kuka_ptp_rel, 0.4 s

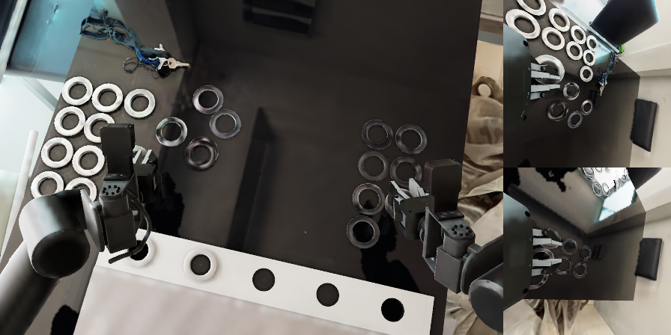R joints -9 -59 30 -119 -71 41 -26, 432 -232 94, 62 24 -75, 36 -93 0, 30. L joints 14 31 -4 -129 69 49 58, 382 257 89, 64 14 -76, 21 -98 0, 13. Camera 185 3 968, 25 6 -97, 22 -98 0

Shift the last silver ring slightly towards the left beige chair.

R: PTP_REL {A1 -7.62, A2 2.30, A3 2.51, A4 -2.34, A5 -0.46, A6 7.78, A7 1.84}
R: GRIP(30.2)
L: PTP_REL {A1 -0.71, A2 0.72, A3 3.87, A4 -2.88, A5 6.47, A6 3.65, A7 4.05}
L: GRIP(0.0)
